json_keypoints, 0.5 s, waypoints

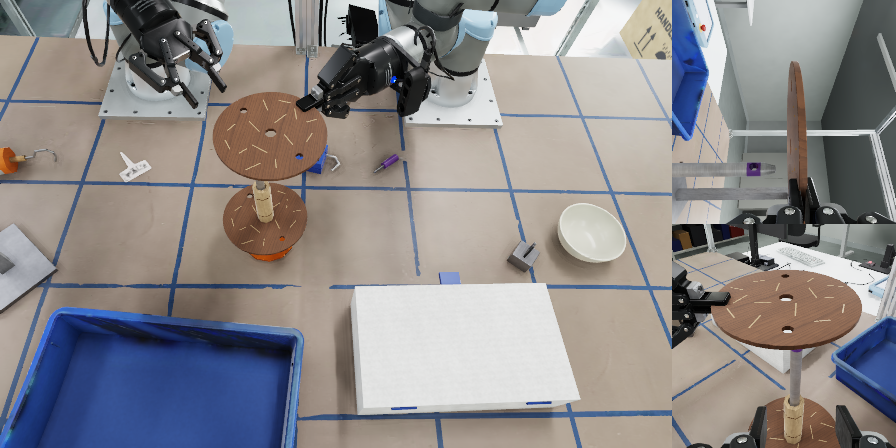R 366 -147 324, 63 60 -50, 69 -72 0, 50. L 403 5 339, 64 -77 2, -1 1 100, 6. Camera 878 10 813, -50 6 -86, 2 100 6
{"right": {"points": [290.5, -218.3, 384.1, 341.5, -121.5, 323.6, 389.9, -172.2, 323.9]}, "left": {"points": [326.3, 97.2, 337.5, 402.8, 5.1, 352.2, 403.2, 4.8, 326.4]}}

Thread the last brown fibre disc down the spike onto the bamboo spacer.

{"right": {"points": [290.6, -218.2, 384.4, 341.5, -121.3, 324.0, 390.1, -172.2, 324.3]}, "left": {"points": [313.7, 69.0, 326.7, 389.9, -23.4, 338.4, 390.2, -23.6, 318.4]}}
